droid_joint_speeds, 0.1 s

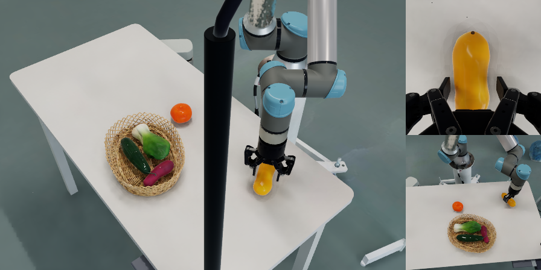R joints 168 -111 -108 -51 90 196, 250 518 33, 0 0 -100, -88 48 0, 68. Camera 572 1229 1012, -13 -67 -73, -98 18 0

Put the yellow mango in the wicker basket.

[-0.01, 0.04, 0.02, -0.05, 0.00, -0.01, 0.22]
